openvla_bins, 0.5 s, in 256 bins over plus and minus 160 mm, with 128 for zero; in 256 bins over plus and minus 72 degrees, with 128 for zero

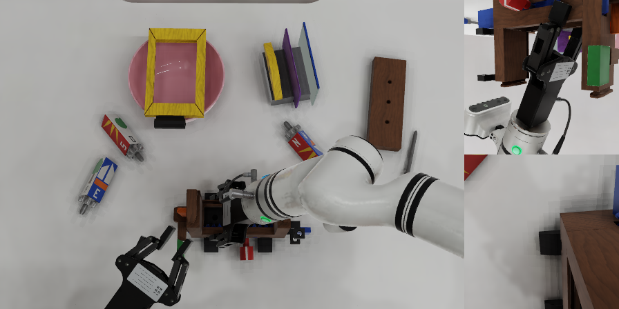R -20 93 913, -42 23 88, -1 97 -26, 52. L -69 107 754, 58 -81 4, -81 -57 16, 20. Camera 950, 0 -27 -96

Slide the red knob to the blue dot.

128 128 128 128 128 128 42 128 162 142 90 127 144 0
